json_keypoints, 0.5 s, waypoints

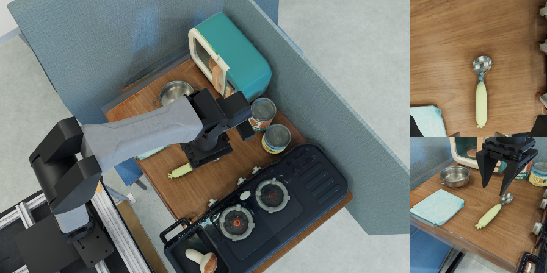R 306 -28 89, -1 0 -100, -18 -98 0, 43. Camera 226 -214 889, 17 24 -95, 81 -59 0
{"arm": {"points": [306.7, -28.8, 208.6, 311.8, 2.8, 88.7, 300.3, -59.5, 88.5]}}

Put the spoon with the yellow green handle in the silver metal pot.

{"arm": {"points": [309.4, -32.7, 146.7, 312.9, -0.8, 26.6, 301.7, -65.0, 26.8]}}
